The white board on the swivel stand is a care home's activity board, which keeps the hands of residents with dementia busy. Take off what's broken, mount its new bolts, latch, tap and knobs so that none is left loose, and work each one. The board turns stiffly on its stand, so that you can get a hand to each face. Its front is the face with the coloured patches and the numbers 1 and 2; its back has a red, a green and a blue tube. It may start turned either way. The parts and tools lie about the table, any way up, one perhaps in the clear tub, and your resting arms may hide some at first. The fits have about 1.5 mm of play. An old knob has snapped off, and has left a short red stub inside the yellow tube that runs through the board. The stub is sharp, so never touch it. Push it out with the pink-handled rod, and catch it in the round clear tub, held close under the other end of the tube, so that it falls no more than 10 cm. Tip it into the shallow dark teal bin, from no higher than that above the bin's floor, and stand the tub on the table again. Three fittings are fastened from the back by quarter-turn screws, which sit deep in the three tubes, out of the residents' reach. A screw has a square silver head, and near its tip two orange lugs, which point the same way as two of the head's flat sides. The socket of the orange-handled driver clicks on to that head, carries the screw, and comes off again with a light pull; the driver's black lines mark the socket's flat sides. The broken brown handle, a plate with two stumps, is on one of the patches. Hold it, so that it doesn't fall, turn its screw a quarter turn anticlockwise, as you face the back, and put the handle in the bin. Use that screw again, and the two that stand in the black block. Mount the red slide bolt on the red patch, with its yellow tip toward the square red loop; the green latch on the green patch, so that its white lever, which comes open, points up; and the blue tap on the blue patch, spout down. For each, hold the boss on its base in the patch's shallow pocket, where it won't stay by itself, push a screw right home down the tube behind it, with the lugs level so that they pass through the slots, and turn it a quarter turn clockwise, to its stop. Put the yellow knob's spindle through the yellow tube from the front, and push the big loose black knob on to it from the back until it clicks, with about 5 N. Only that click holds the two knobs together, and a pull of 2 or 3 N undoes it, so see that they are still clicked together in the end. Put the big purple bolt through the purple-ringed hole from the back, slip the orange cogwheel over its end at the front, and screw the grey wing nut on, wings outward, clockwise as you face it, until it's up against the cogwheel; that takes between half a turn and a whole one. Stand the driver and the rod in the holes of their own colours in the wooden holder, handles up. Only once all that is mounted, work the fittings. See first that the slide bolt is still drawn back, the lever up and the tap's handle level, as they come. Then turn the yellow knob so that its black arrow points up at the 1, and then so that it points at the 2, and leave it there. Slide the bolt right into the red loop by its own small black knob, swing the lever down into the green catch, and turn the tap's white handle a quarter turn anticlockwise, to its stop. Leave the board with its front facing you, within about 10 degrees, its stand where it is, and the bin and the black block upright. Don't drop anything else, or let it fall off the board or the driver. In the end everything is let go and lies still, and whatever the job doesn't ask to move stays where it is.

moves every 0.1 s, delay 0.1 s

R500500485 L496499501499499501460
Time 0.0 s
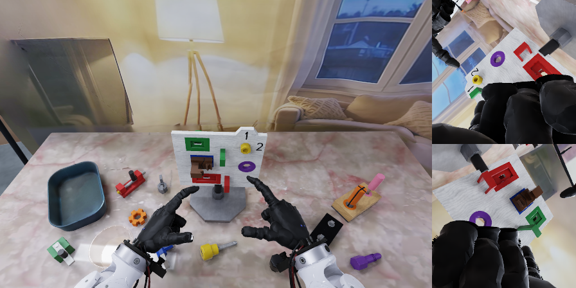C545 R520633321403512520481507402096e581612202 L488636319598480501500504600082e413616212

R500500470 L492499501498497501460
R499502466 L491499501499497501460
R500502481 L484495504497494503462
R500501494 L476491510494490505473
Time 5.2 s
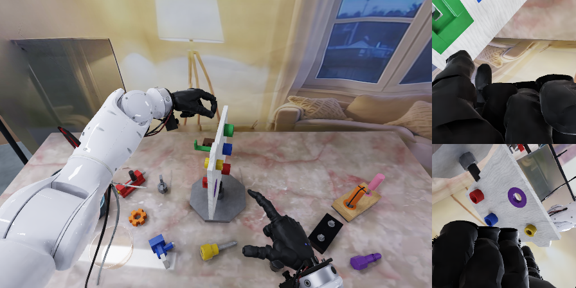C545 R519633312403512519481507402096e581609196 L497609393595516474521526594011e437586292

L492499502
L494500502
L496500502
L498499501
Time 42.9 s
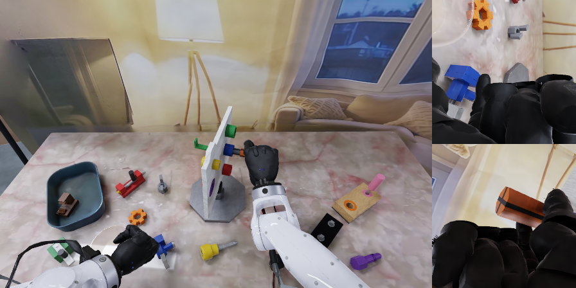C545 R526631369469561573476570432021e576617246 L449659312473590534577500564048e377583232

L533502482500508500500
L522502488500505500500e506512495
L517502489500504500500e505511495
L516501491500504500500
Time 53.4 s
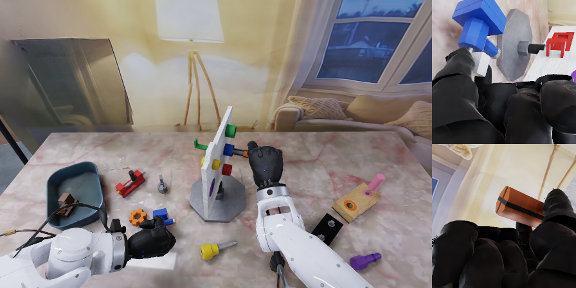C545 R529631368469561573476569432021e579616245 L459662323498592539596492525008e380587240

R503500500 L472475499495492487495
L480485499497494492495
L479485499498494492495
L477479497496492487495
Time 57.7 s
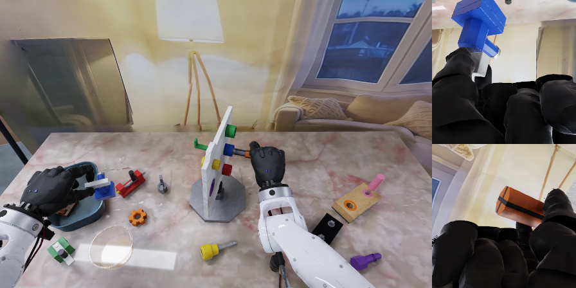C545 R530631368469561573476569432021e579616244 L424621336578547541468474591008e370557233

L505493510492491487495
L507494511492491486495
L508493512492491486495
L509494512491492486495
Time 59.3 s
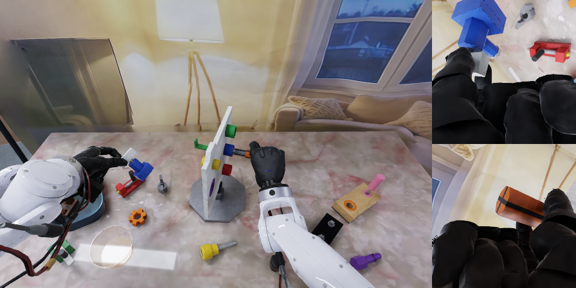C545 R530631368469561573476569432021e579616244 L441618356578514561447566553008e380585245

L515499518490494485495
L516500517489495485495e514509524
L519502518489495485495e514505527
L521504520489496487495
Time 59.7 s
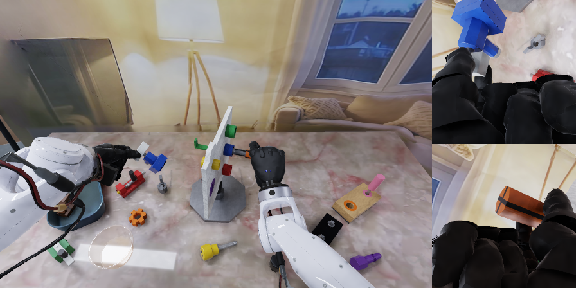C545 R530631368469561573476569432021e579616244 L448619362576508565459584537008e388592254

L527508520489498486495
L529510520490498486495
L521508514493499490495e511498520
L521509513493499491495e509493520
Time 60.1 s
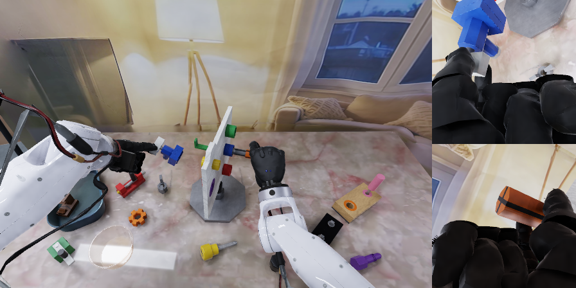C545 R530631368469561573476569432021e579616244 L459622368576503565474593526008e395595263

L521511517492499491495
L523510515492500491495
L524510514492500490495
L524511515492499490495e515493521
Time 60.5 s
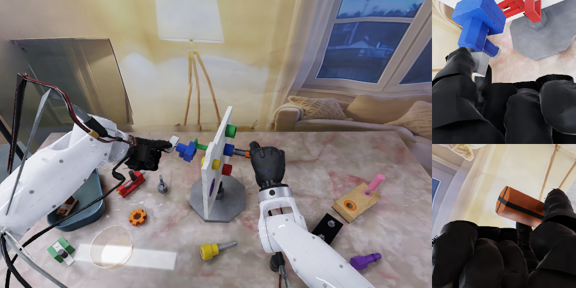C545 R530631368469561573476569432021e579616244 L469626374575499566488598514008e401593271

L523511513492499490495e512490520
L510507509496500496495
L509505507497500497495
L511506507496499496495
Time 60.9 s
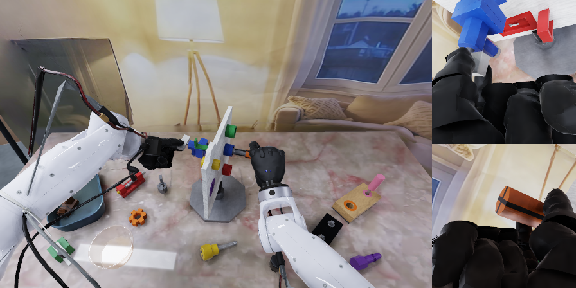C545 R530631368469561573476569432021e579616244 L474628377575498566495600508008e405591276

L512506506496499495495e505490512
L509505506497500496495e501486511
L504505505498500499495
L503504504498499498495
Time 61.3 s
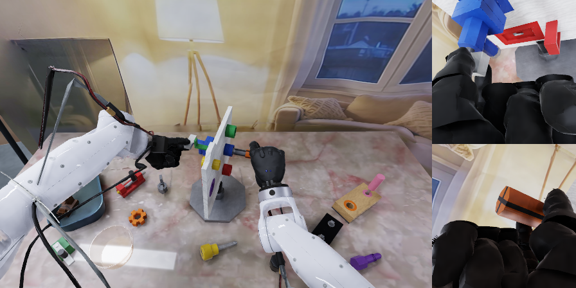C545 R530631368469561573476569432021e579616244 L478629380575496566502600504008e408589280

L505504503498500498495
L505504504498500498495e502491507
L506503504498500498495e502489508
L503504503
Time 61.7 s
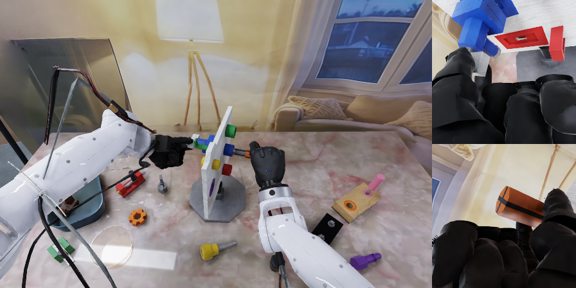C545 R530631368469561573476569432021e579616244 L481630381575496566505600501008e409587282

L500503502
hold
hold
hold
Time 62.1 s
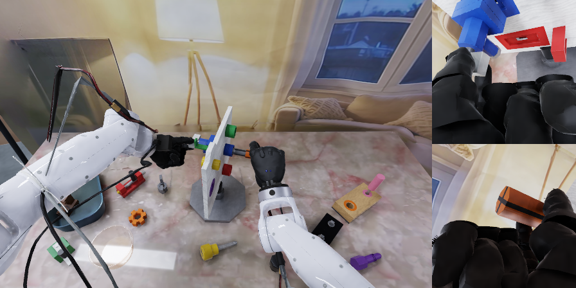C545 R530631368469561573476569432021e579616244 L481631381574496567505600501008e409587283

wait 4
L501501499
L502501499500499500495
L504503497500499501495
L507503496500499502495
L508502496e498495502
L508501497501499501495e497493503
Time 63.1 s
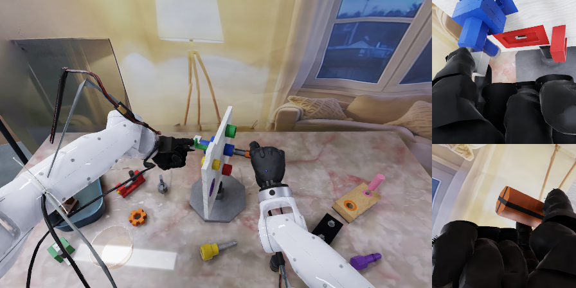C545 R530631368469561573476569432021e579616244 L483632380573497568504600501008e409586283

L504502498
L503501498
L502500498
L502500499
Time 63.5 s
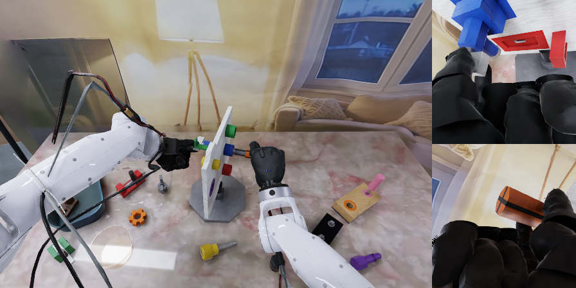C545 R530631368469561573476569432021e579616244 L484632380573497568502600502008e409585283

hold
Le498495502
Le498495502
hold
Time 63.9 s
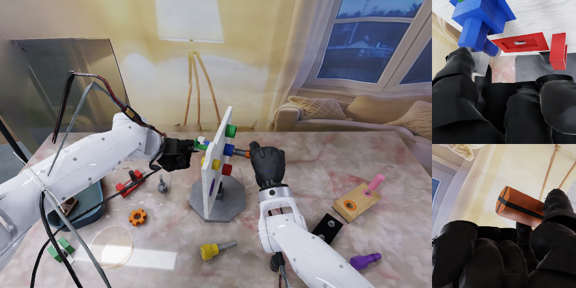C545 R530631368469561573476569432021e579616244 L485632380573497568502600502008e409585283

hold
hold
hold
hold
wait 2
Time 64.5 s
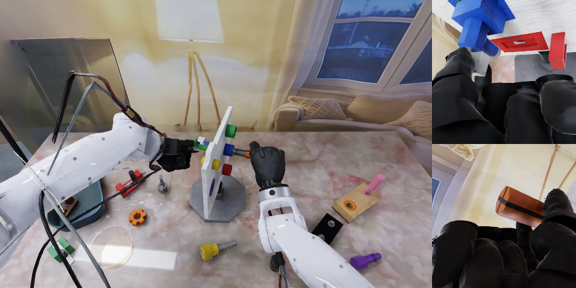C545 R530631368469561573476569432021e579616244 L485632380573497568502600502008e409584284

hold
R499500500
hold
R496500500498500501490
R494500501
R492500501497501502490
R490501501496501502490
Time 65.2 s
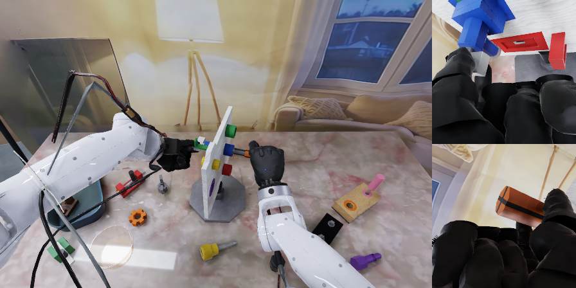C545 R529632368469562572474567431021e579616245 L485632380573497568502600502008e409584284

R492500500
R493499500
R493500500498500501490
R493500500
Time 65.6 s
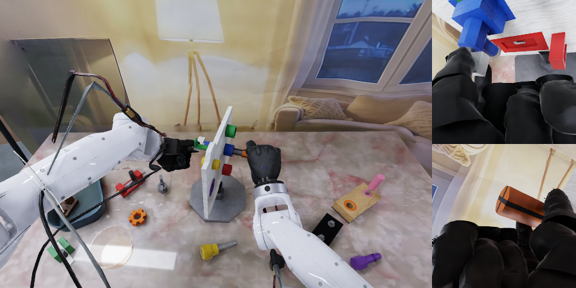C545 R526632369468564570473564428021e577616246 L485632380573497568502600502008e409584284

R494499500
R496500500
R497500500
R498500500
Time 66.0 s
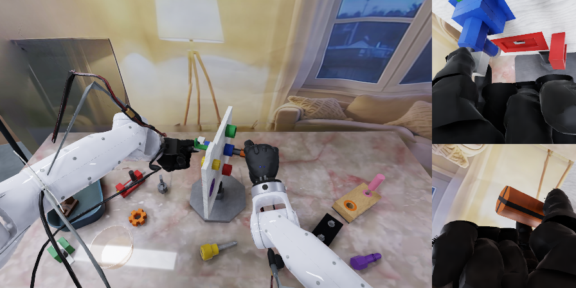C545 R525632369468565569472563427021e577616247 L485632380573497568502600502008e409584284

R498500499
R498500499
R498500500
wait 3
R499500500495500502490
R499500500492500503490
R499499500487499504490
R499499499483499505490
R499498499481499505490
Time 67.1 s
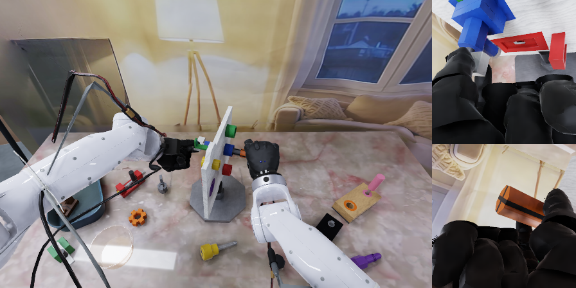C545 R526632369465574557469548418021e578615249 L485632380573497568502600502008e409584284

R499498500481500505490 Le498493503
R499498500482500506490 Le497492503
R499498500482499506490
R499497500482499506490
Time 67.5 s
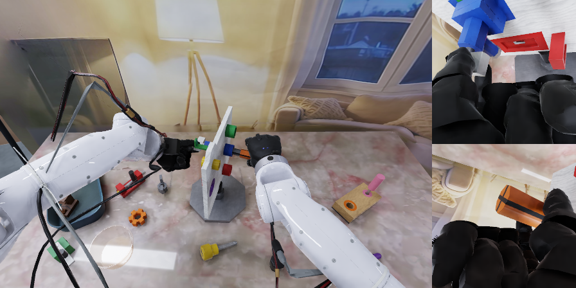C545 R526632369458584536466522409021e580612254 L485632380573497568502600502008e408583284

R499497501481499505490
R499498501481500505490
R499498501482500506490
R499498501482500506490
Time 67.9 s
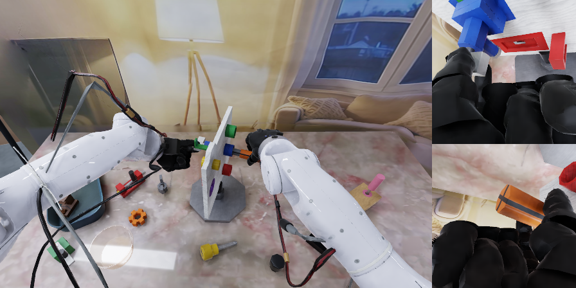C545 R525632369451587509465490407021e578608263 L485632380573497568502600502008e408582284

R499498501481500506490
R499498501481500506490 Le498493502
R499498501481500506490 Le498493503
R499498501481500506490
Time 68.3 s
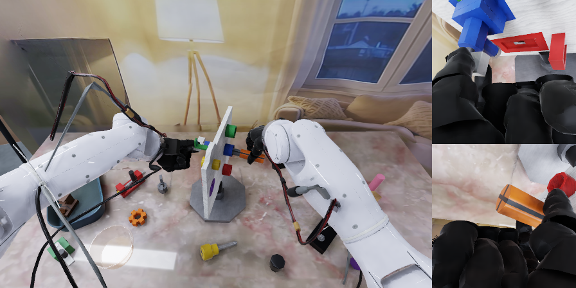C545 R525632368444582486467463413021e574603272 L485632380573497568502600502008e408581285

R499498502481500506490
R499498502481500506490
R499498501481500507490 L500500500501500499495
R499498501481501507490 L500500500502500499495
